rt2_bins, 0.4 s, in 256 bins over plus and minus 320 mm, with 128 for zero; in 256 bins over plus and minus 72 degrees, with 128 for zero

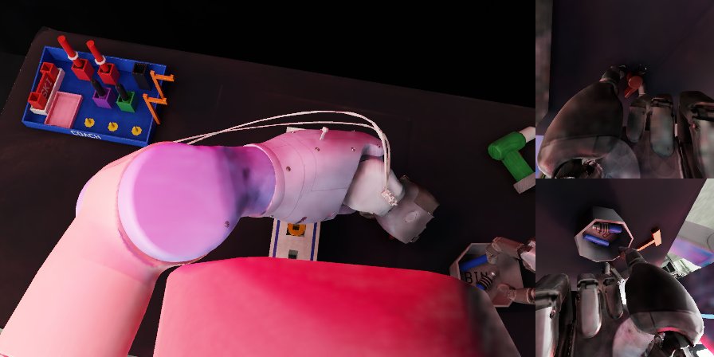R 314 -314 84, -2 27 -96, -94 -33 -8, 31, tips -52 -68 199, -48 -108 199, -28 -75 101, -8 -76 93, 11 -84 84. L 405 -157 10, 33 -8 -94, -21 -98 0, 38, tips -51 71 197, -48 119 196, -28 79 96, -7 80 91, 13 87 82. Camera 172 37 790, 34 4 -94, 13 -99 0

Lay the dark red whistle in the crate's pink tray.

0 128 128 128 128 128 128 162 128 128 128 128 128 128 128 128 128 128 128 128 128 128 128 128 128 130 128 128 128 255 130 132 127 129 125 127 128 128 128 128 128 128 128 128 128
